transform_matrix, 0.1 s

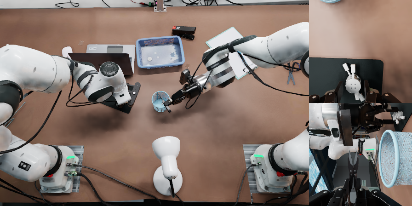R 247 -15 156, -49 87 0, 0 0 -100, 17. L 314 212 33, 0 -1 -100, -95 32 0, 42. Camera -46 29 1028, 32 2 -95, -1 -100 -2
right matrix: 0.873 0.001 -0.487 0.247 0.487 0.002 0.873 -0.015 0.002 -1.000 0.001 0.156; gripper: 0.017
left matrix: -0.323 -0.946 0.002 0.314 -0.946 0.323 -0.006 0.212 0.005 -0.003 -1.000 0.033; gripper: 0.042

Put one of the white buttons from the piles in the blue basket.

right matrix: 0.873 0.001 -0.488 0.247 0.488 0.002 0.873 -0.015 0.001 -1.000 0.001 0.156
left matrix: -0.324 -0.946 0.002 0.315 -0.946 0.324 -0.003 0.212 0.002 -0.003 -1.000 0.035
